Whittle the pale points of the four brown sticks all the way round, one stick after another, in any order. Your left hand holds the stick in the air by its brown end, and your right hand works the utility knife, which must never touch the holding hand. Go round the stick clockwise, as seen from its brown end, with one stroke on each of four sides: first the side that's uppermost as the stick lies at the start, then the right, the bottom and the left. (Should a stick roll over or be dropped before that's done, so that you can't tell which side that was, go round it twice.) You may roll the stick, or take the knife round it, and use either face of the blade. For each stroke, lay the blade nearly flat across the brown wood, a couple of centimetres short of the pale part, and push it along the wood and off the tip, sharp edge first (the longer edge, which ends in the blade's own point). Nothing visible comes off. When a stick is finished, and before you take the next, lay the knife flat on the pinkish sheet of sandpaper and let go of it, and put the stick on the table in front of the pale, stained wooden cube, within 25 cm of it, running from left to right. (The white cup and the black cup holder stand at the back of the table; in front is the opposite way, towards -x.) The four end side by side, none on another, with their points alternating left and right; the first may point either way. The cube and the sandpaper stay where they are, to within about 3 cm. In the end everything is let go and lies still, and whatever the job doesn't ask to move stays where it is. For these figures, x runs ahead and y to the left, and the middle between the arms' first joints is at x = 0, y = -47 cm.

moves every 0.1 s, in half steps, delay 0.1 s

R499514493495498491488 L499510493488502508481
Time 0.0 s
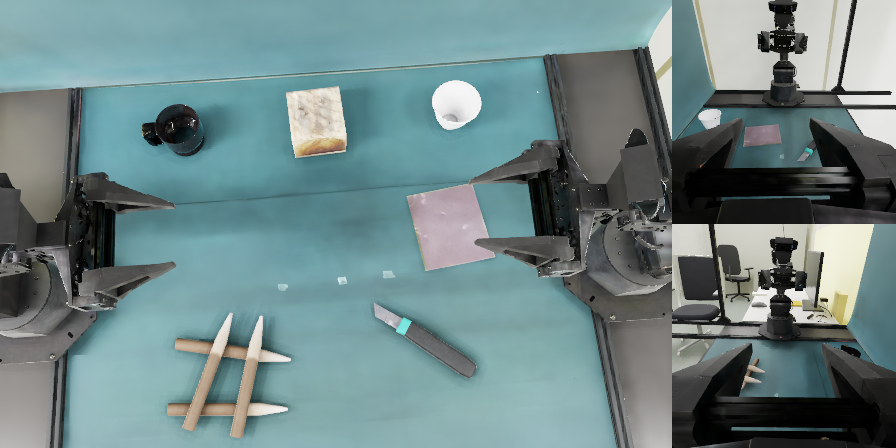C574 R536660301400494494494496600062 L450662295600496507507500400060

R499530484491494484488 L498518486478506514481
R500546473487490474493 L497528473473510524490
R501556462487486468500 L499530466476512530500
R501562456489484464500 L499530460478512533500
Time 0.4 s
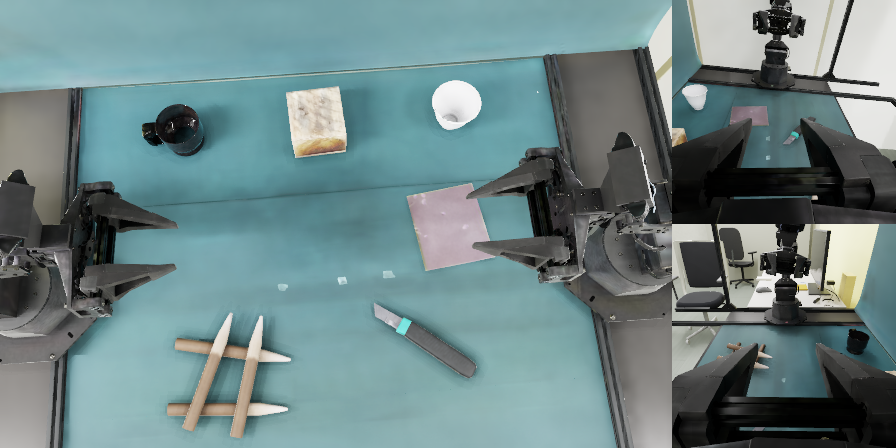C574 R536667298401507490490502600053 L450669291599511503504487401046

R500560455490484466500 L498528459478512533500
R498556456490486466500 L499530460478510536500
R498552459490488466500 L499532460478508536500
R498546462490492466500 L499534460480506537500
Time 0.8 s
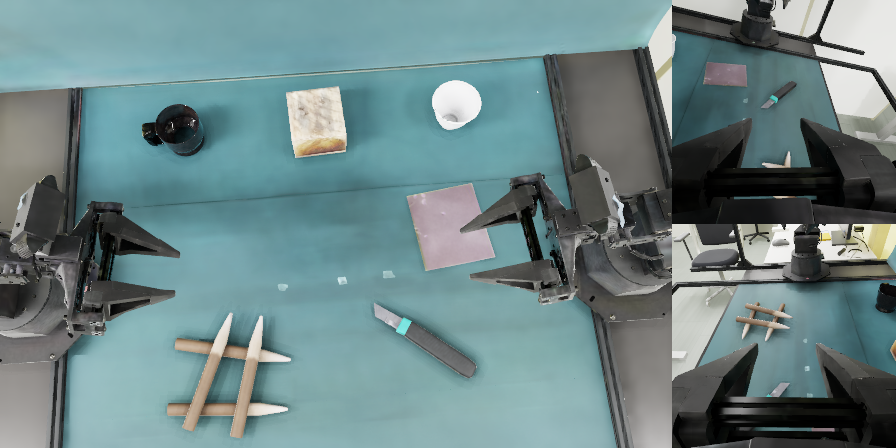C574 R536680291406529482484510598053 L449676284594532494503473404046

R498542462490494466500 L499532460482506537500
R498540464492496464500 L499532460482504537500
R498538464495496464500 L499532463482500537500
R497534467499500466500 L498534462485500540500
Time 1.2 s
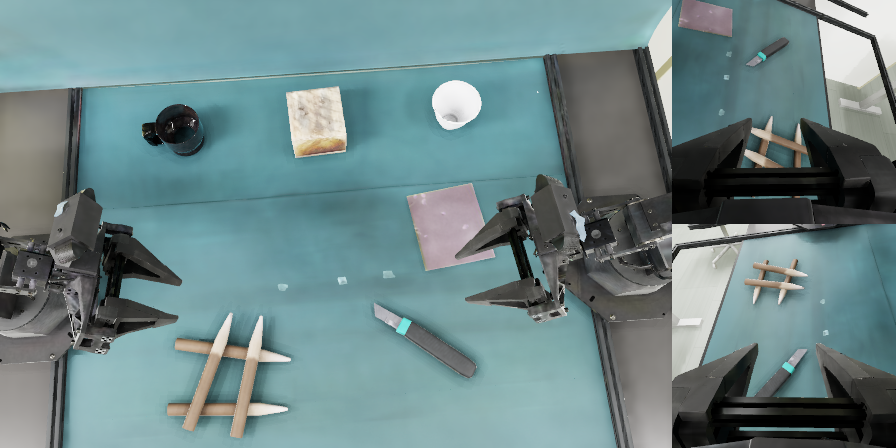C574 R537690286416550478486519597053 L448684278584553487509462408046

R497528470499502466500 L499532463487498539500
R499526472505504466500 L499532463489496539500
R497524476505508466500 L501534462489496539500
R499524474507510469500 L498534462492494539500
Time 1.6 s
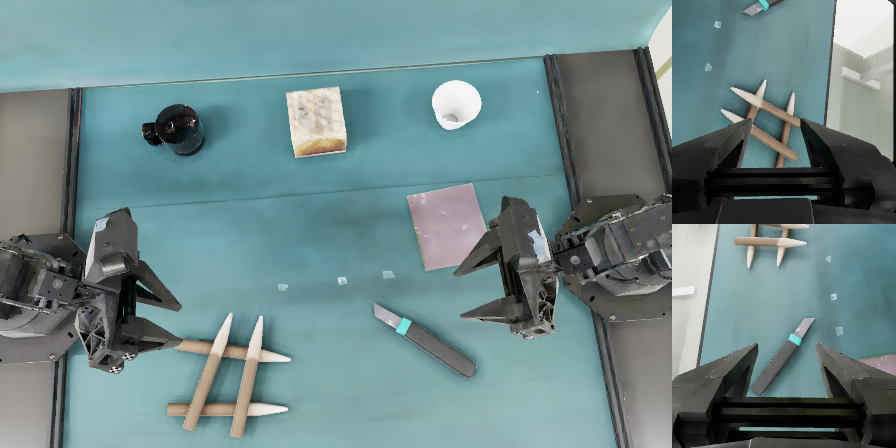C574 R537698282429569482496521598053 L447692271567572483523458412046

R499522474509512471500 L498534462492492539500
R499522474511514474500 L498534462495490539500
R497522476514516474500 L498536462497488538500
R497522476515520478500 L499536460499486538500
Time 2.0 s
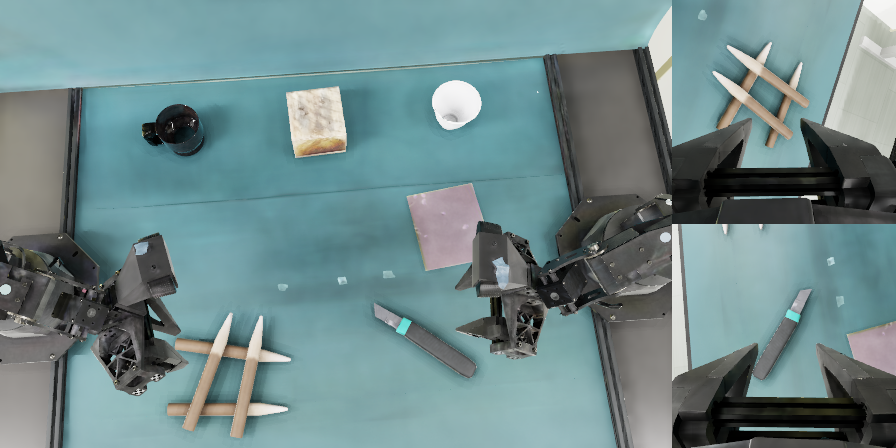C574 R538705278444582494510515598053 L446700265547587484540462416046

R499524474518522481500 L498538459502486538500
R497528473522522488500 L498536462502484536500
R496530471523522493500 L498534462503480533500
R494530473521522500500 L499534466504476529500
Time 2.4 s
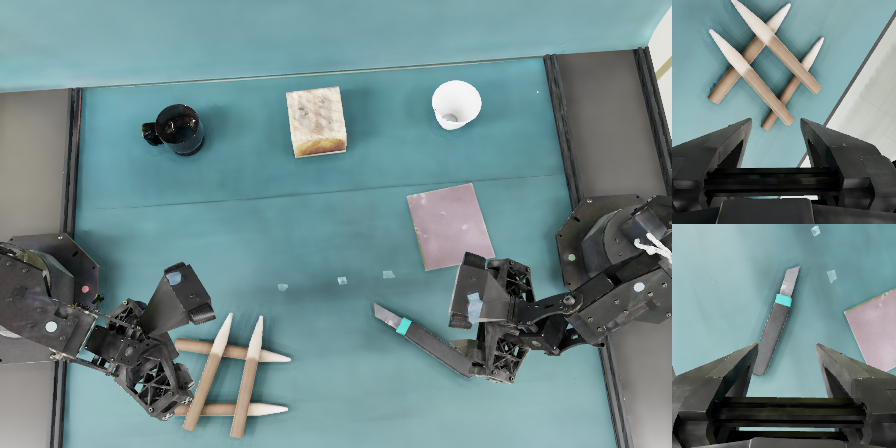C574 R539712275454588512527501596053 L445709258526596489558475422046

R494528473518522505500 L499532469504474526500
R493526474512520511500 L501528472505472520500
R493526474509518513500 L500526473505470520500
R493522477505516514500 L501524477505468517500
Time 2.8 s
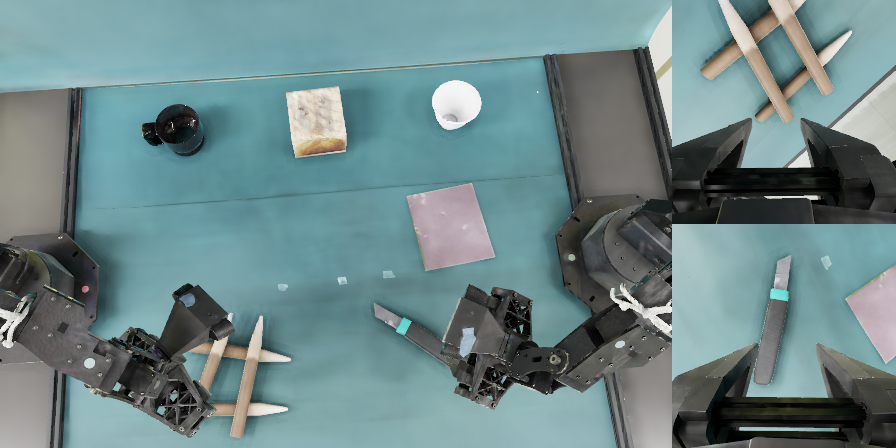C574 R539720271455585527542493591053 L444716253512599495574488434046

R495518480502512514500 L501520480504470513500
R494508484499508511500 L504510486503480506500
R494506487498506510500 L502508487503482503500
R495506488497506508500 L503506489503482503500
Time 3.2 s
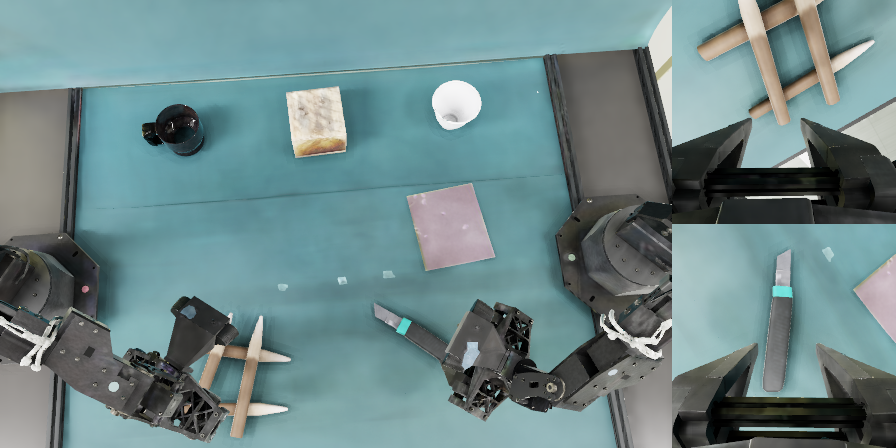C574 R539724269453583531549495587053 L443721250505600499585495447046

R495504488497506508500 L503506489503482503500
R495500488497504508500 L505502493501486501500
R496500490495504507500 L505500493500486500500
R498502491495506507500 L505502493500482500500
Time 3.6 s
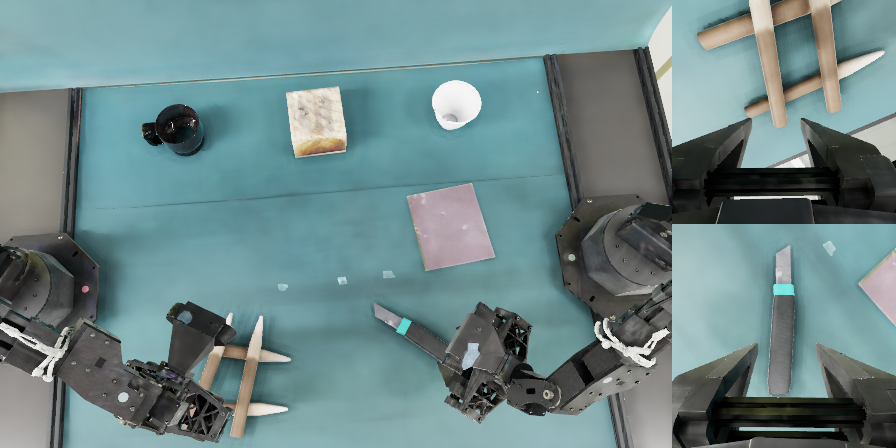C574 R539727268453582532553497585053 L443723249502600501590499457046

R498504491495508507500 L505504493500480500500
R498500491497506506500 L506500495499484499500
R496494493 L504496496500492497500
R496490493 L503492497
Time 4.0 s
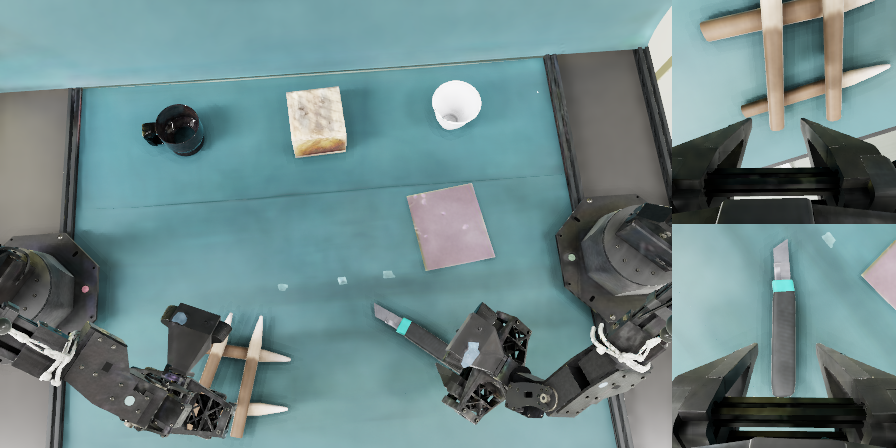C574 R539729268453582533556499583053 L443725249501600501594500466046

R496488493 L503492497
R496488493 L503490497
R496488493 L504490499
R496488493 L504490499
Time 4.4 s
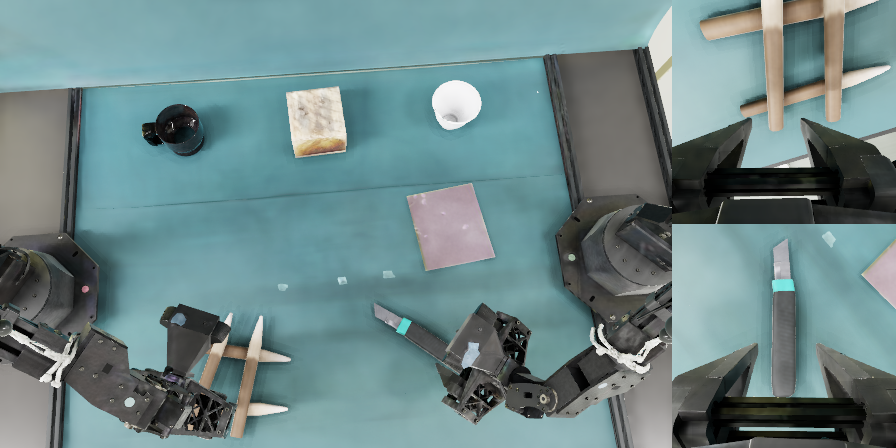C574 R539729267453582533556499583053 L443725249501600501594499466046

R497490497 L501492499
R499490499 L501492499
R499494499 L501496499
hold
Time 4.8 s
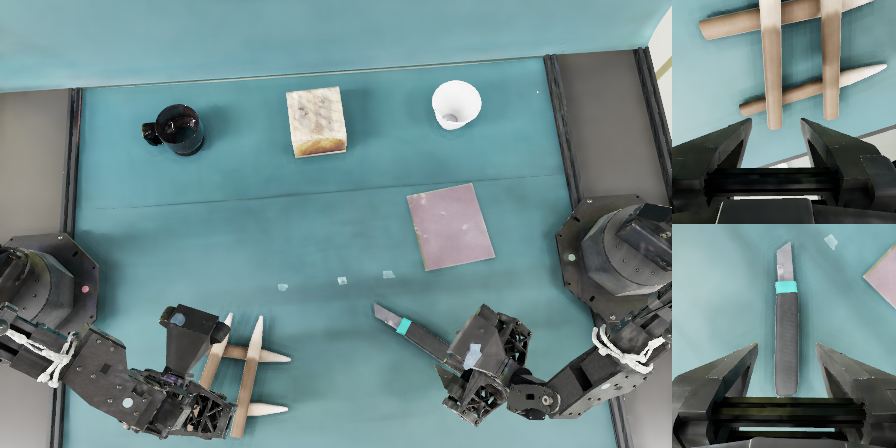C574 R539728267452581532556500583053 L444725249502600501594499466046

hold
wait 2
R496516504499498501500 L493516490
R491530508 L487532482499498501500
R497530511 L484534485
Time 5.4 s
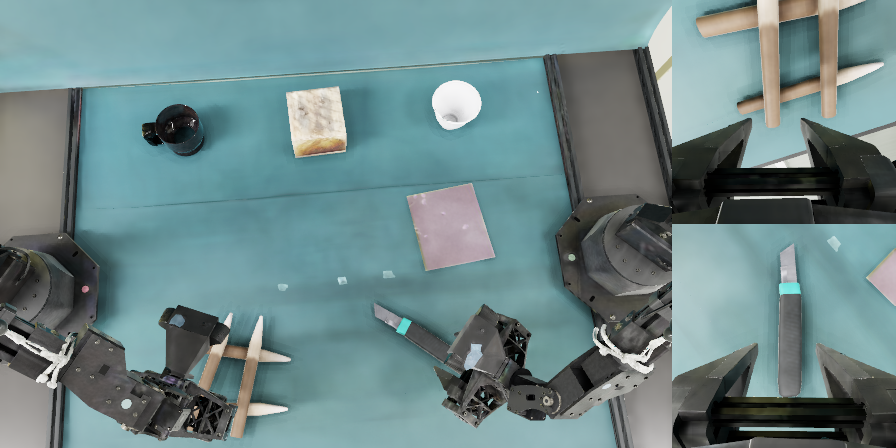C574 R537729266449581530555504584053 L444726246504600500594497467046

R499536517 L482540492
R503540519503500494500 L483542499
R503542519503500494500 L485542498
R505532517504500496500 L486532499
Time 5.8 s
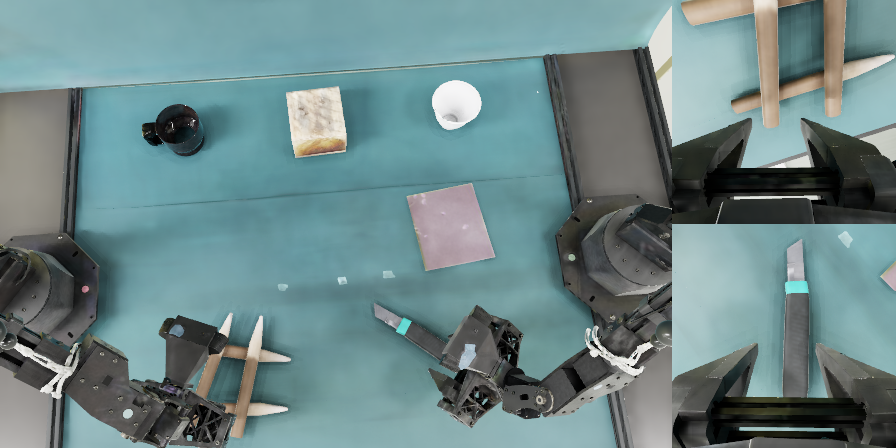C574 R536733266449581529554504584053 L443730245503600500594497467046

R506530516504500496500 L486530502
R508528515504500496500 L487530506
R508530515504502496500 L487532506
R508530515504502496500 L487530506
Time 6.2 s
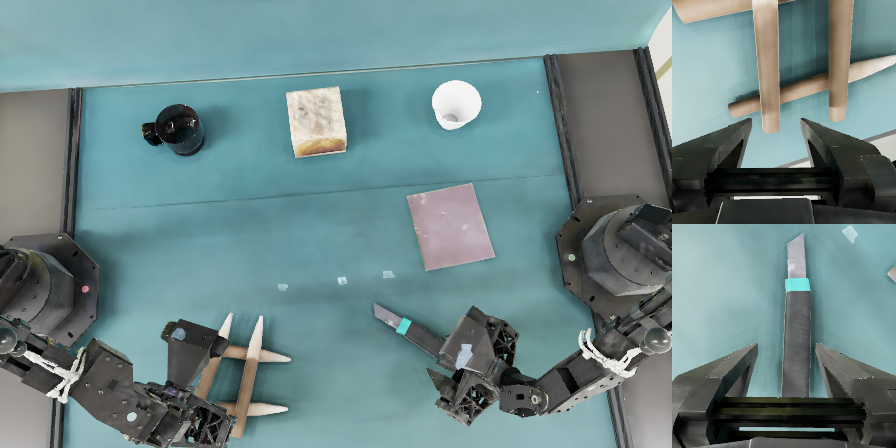C574 R536736266449581529554504584053 L443733244503600499594497467046

R508530515503500494500 L487530506504498504500
R511528515503500494500 L488528505
R509522516504502496500 L488522508
R509516516504502496500 L487518509
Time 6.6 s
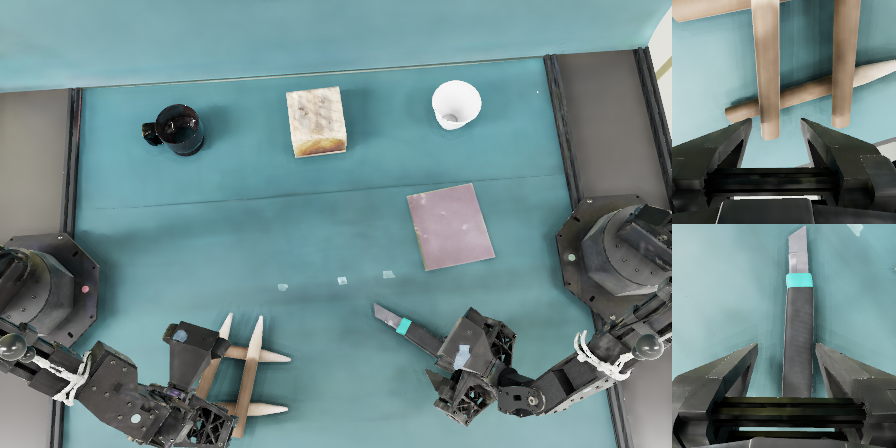C574 R536738266449581529554504584053 L443735244504600500595497468046

R509514516506502495500 L488514508
R509514516504502496500 L488514508
R508512515504502496500 L488514508
R506510513 L488514508
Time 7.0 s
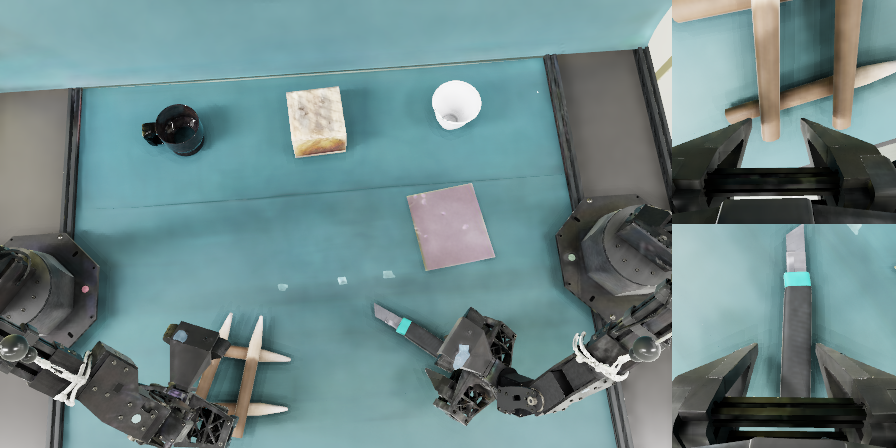C574 R536739267450581530554503584053 L442736244503600500595497468046

R505506509 L491510505
R503504506 L494506503
L497502503
hold
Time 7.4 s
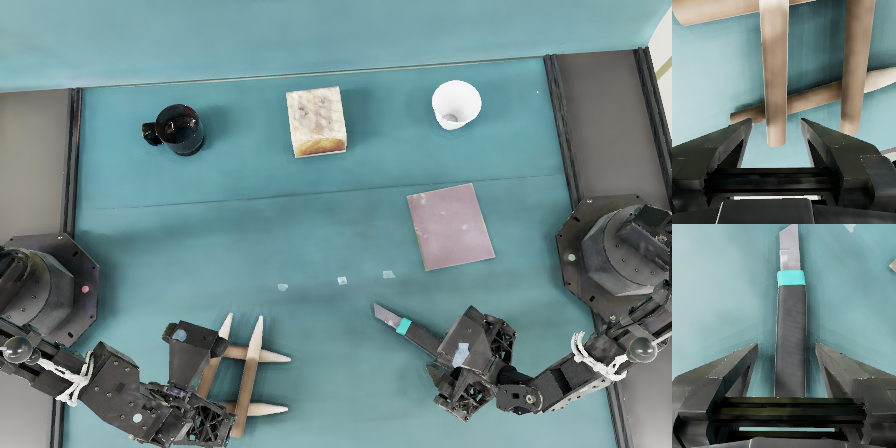C574 R537740268450581531555502584053 L441737245502600501595499468046

hold
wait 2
R501502501500500500460 L500498500500500500460
R501504504500500500460 L503498500500500500460
R501504504500500500460 L501498499500500500468
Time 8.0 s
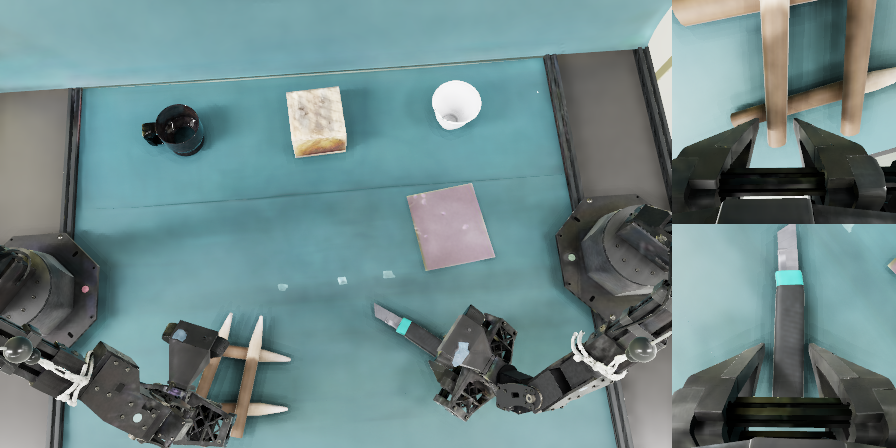C574 R537740268451581531555501584026 L441737245502600501595499468016

R500502500500500500475 L501498501500500500484
R500502500499500499475 L501498499500500500484
R500502500497500500475 L503498500499500499484
hold
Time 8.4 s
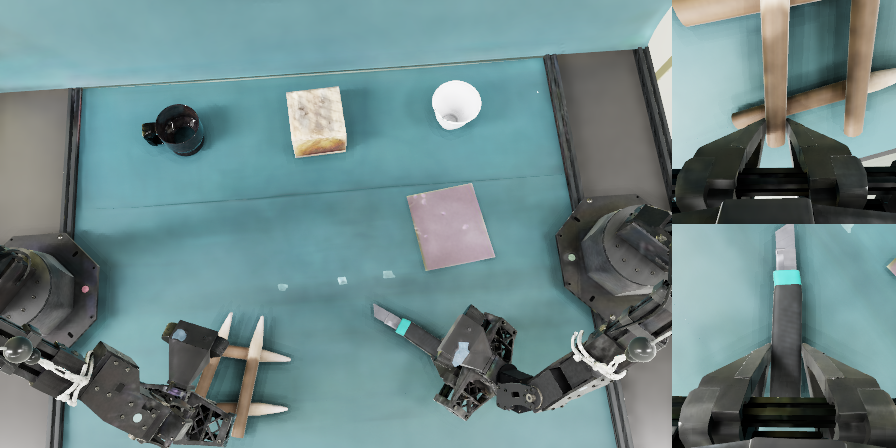C574 R537740268450581531554501584026 L441737245502600501595499468016

hold
R501480501 L500478500
R499458501 L500458500
R488422508497498497490 L507438505499498496490
R478396512494496497490 L515430508497496494490
R467392514490496495490 L522436515496494490490
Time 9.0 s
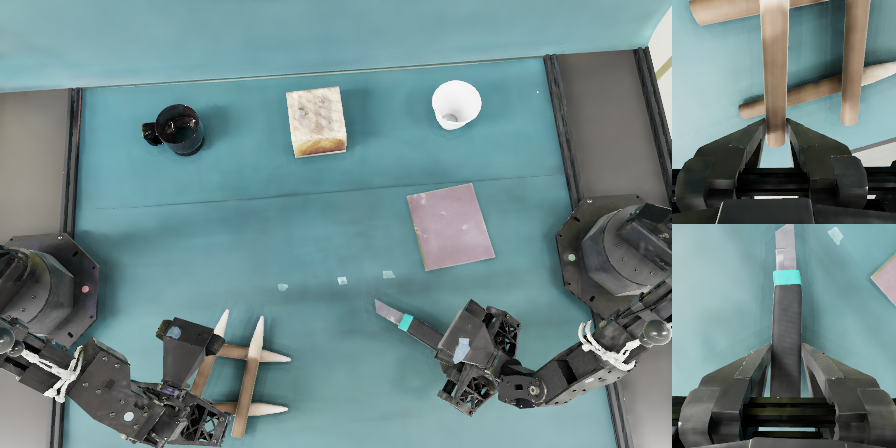C574 R537731271453583531551497586026 L441729246502600501595499468016

R464402514488496495490 L524446521498494489490
R464412514486498496490 L526454523498496486490
R461412514486496496490 L529458523498496486490
R457412512485494495490 L531458526498496483490
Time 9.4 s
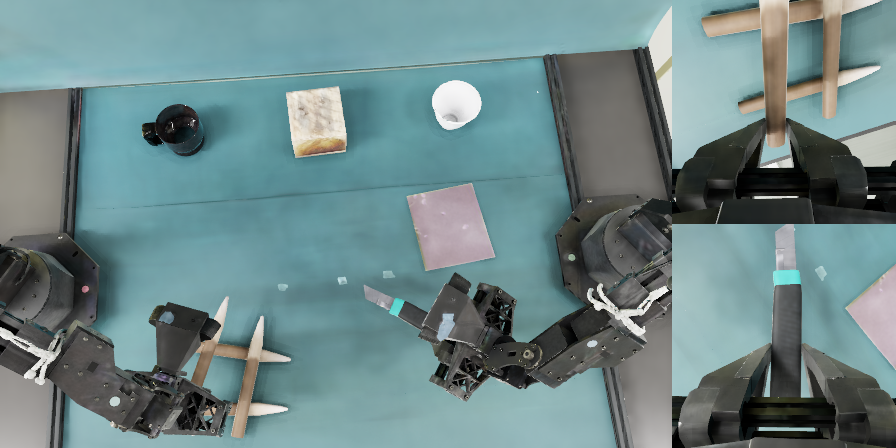C574 R532717276458587526548497588026 L444722250508600501595492471016

R457416512486496496490 L530462527498494486490
R454416515485496498490 L534464531498494483490
R452416516485494498490 L536464534497496481490
R457426512486494499490 L531468529498498483490
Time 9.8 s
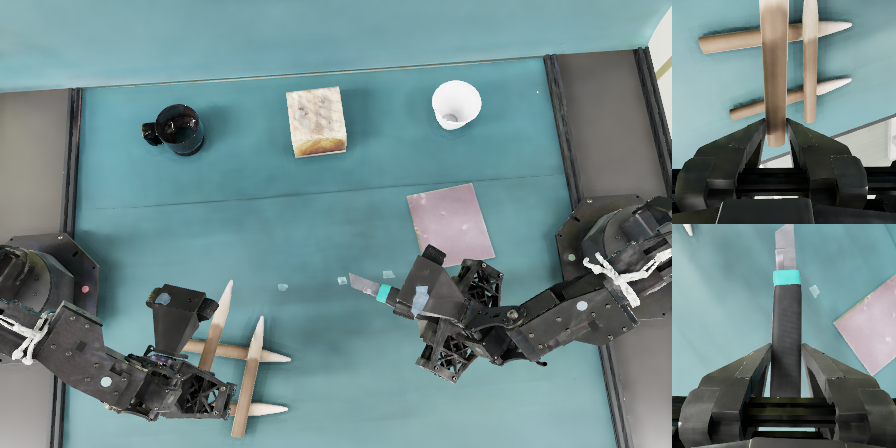C574 R527706280464591519543498590026 L449716255517599500595484474016

R454424515486494499490 L534470534498496483490
R452420516485492498490 L538470539497496481490
R461434511487496501490 L529478533498498486490
R458440513487496501490 L532480536499498484490
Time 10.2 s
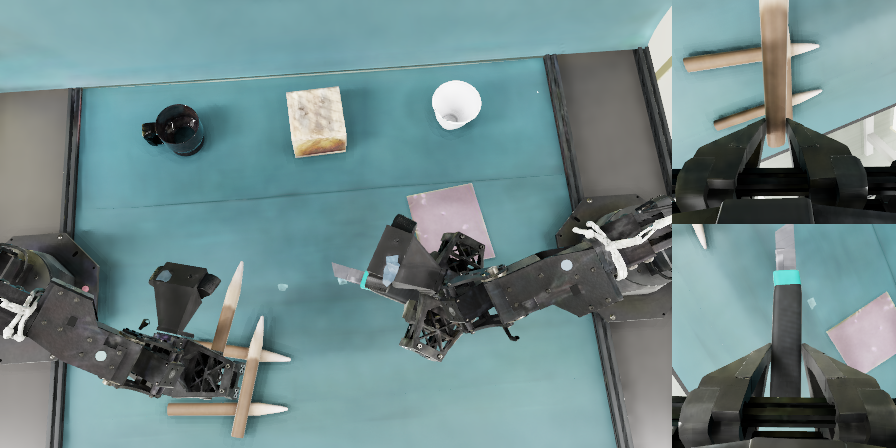C574 R521695285469594512539502592026 L455711261527596499594473477016

R454438515487492498490 L538478539500498482490
R448434520486490496490 L546474548497496479490
R446434524486490496490 L548474551497494479490
R448438520487490498490 L547478546497494479490
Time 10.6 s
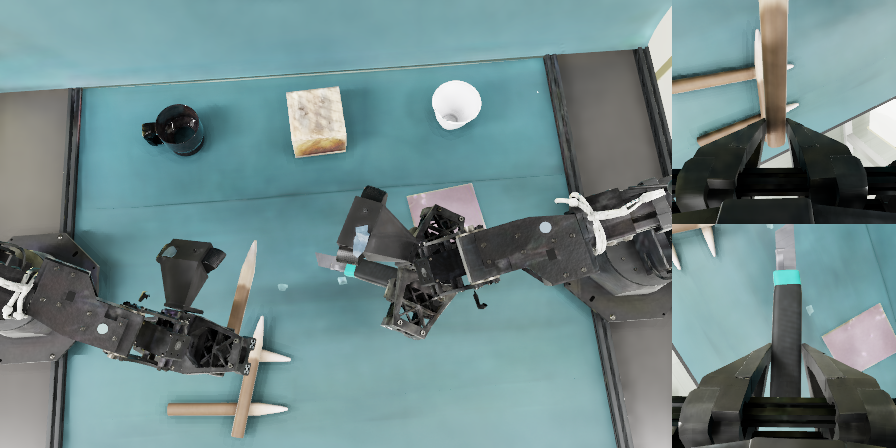C574 R515689289474596505534505594026 L461707267537593498591464480016

R448442517487490498490 L546478539497494481490
R448448517487490498490 L545480535497496481490
R449454519487490498490 L546480534495496483490
R451464517489490499490 L548480529495496483490
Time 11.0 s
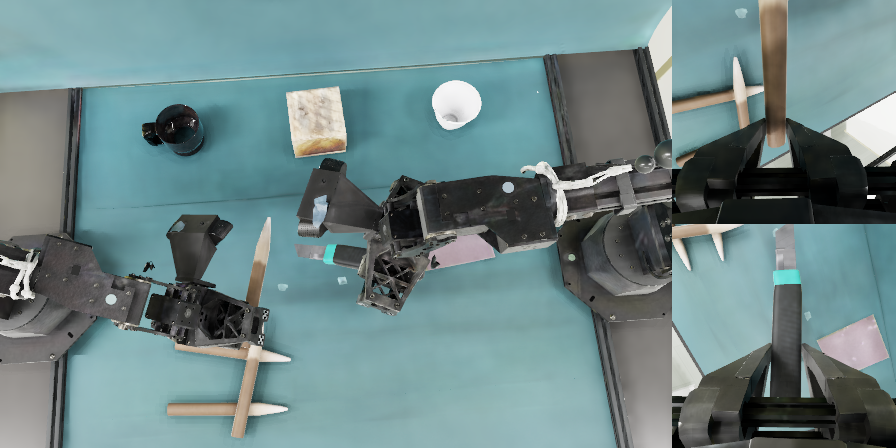C574 R507683294481598496527509596026 L468704275547588497587454484016

R451472517489490499490 L548482527497494484490
R456486510490488501490 L547486522496494487490
R461496505493490504490 L546486518496496490490
R470494500494494505490 L533490513499498493490
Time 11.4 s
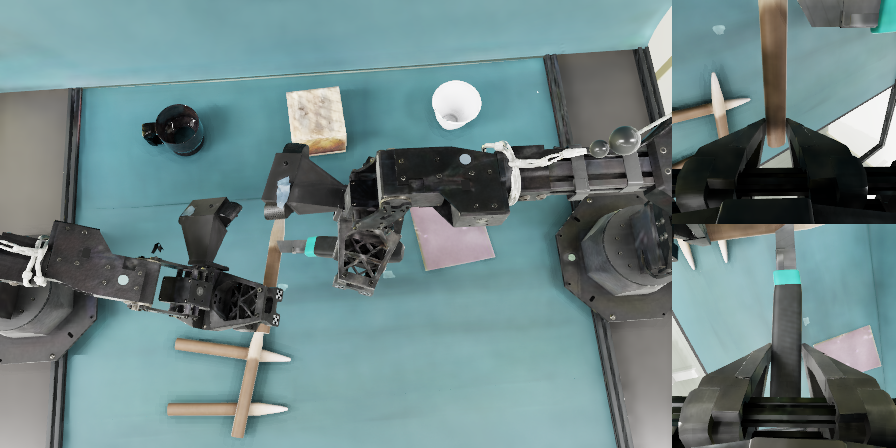C574 R502684297485599492522512597026 L474703278551586497585449488016

R478494496495494507490 L529490509499498493490
R480494496497494508490 L529490509499498493490
R480494496498494510490 L529490509497498494490
R483492496498496510490 L524492508
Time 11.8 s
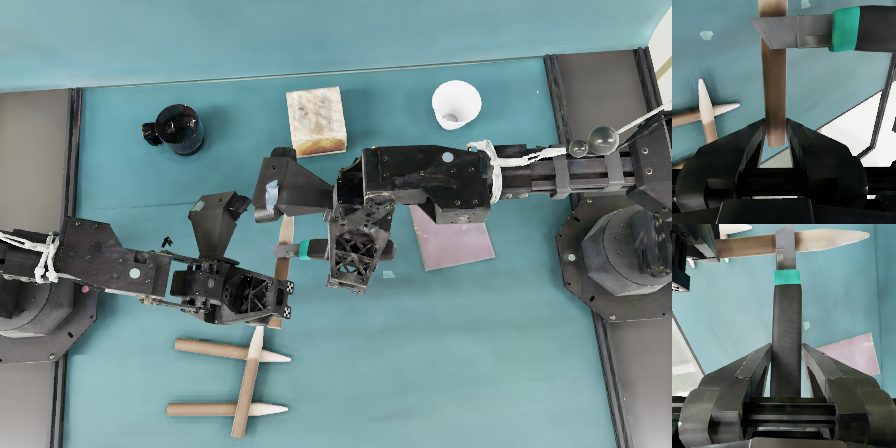C574 R500686297486599490518513598026 L477703279553585497584447490016

R485494495498496510490 L524492505
R488498495498496507490 L525492504499498496490
R489502494498494507490 L528490504499496496490
R490498495498496507490 L524492505
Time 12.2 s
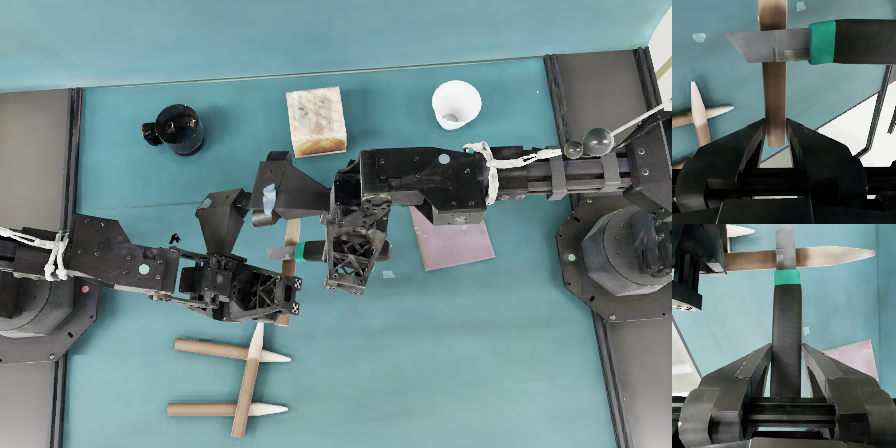C574 R499688296485598490515513598026 L480702279553585497584447491016

R490494495498498507490 L518492505
R490490495498500507490 L512494505
R490488495498500507490 L511492503
R492486494498500507490 L510492505
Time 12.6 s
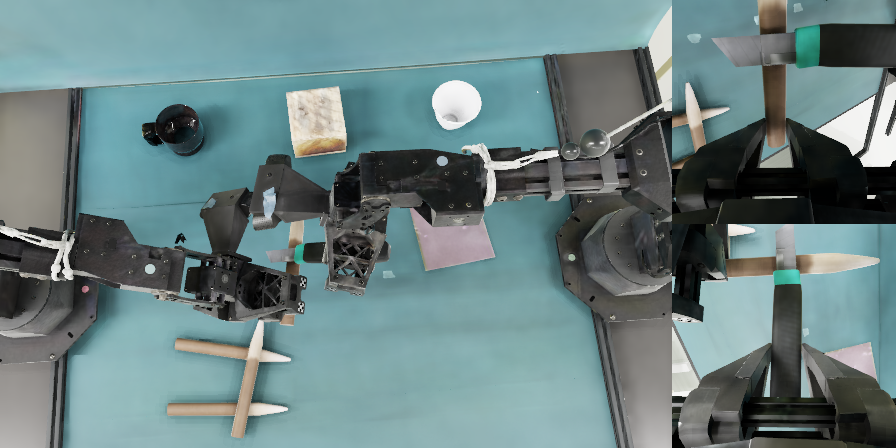C574 R499689296485598489514513598026 L481702280553584497584447492016

R494488497 L508494503
R494488497 L506496503
R496488498 L503498500
R499490499
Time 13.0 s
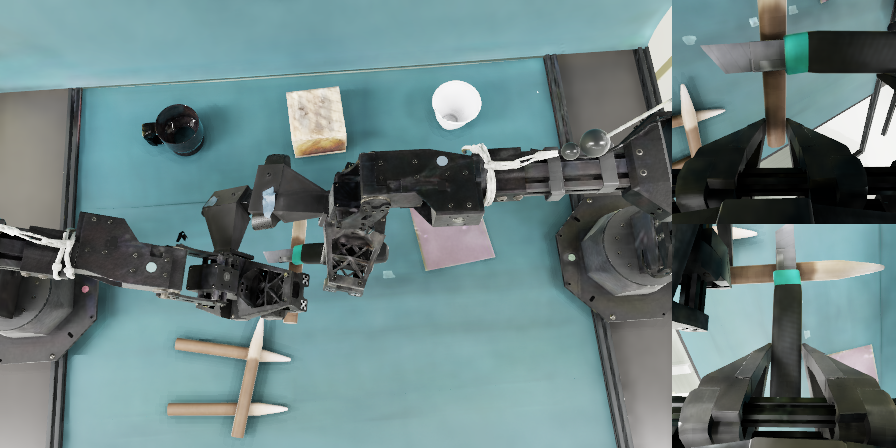C574 R499689296484598489514513598026 L482702280554584497584446492016

R499492499
R499492499
R499490499
R500492500
R500494500
hold
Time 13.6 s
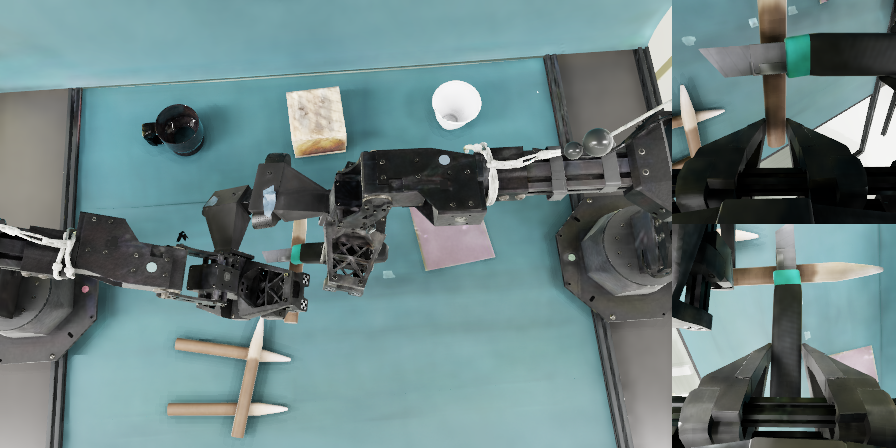C574 R498688296482598489514514598026 L482702280554584497583446492016

hold
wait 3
R506500497493500495490
R512500495488502492490
R516500497488504489490
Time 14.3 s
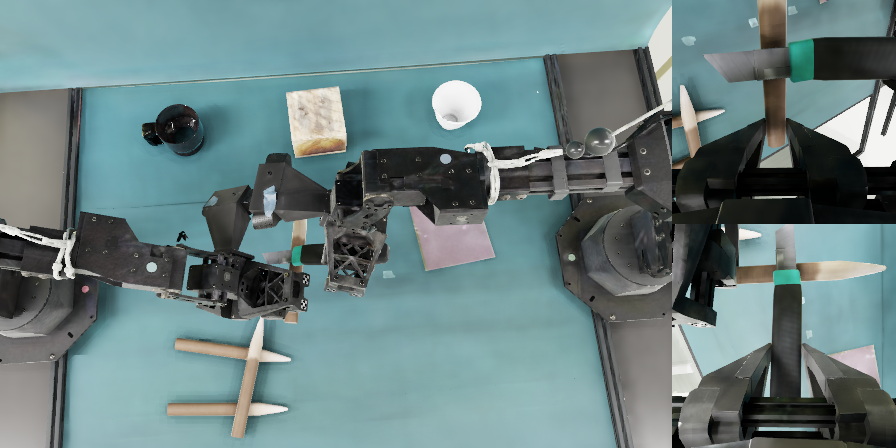C574 R499687295484598486514517598026 L482702280554584497583446492016

R518502502489504488490
R518504502494502487490
R518506502496502487490
R512508508498500491490
